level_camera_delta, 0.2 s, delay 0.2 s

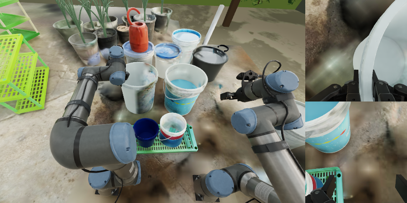R 444 533 473, 3 86 50, 100 0 -5, 88. L -206 643 699, -10 96 27, 71 -12 69, 19. Camera 976, 2 77 64, 100 -3 0

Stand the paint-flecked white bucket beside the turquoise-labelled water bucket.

L501495498500500500526
